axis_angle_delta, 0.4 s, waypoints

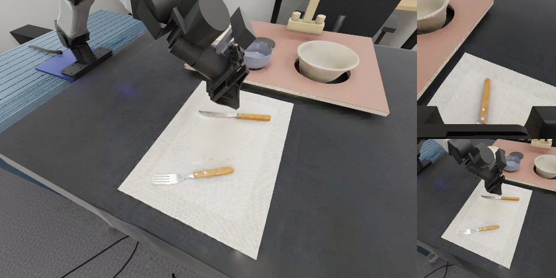R 618 -62 74, 70 33 -63, 42 -91 -1, 38. Camera 702 -397 373, -25 54 -81, 91 41 -2

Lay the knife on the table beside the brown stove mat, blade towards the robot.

position: 3.0 1.3 -5.5; rotation: -0.13 0.32 -0.94 7.1; gripper: 3.8
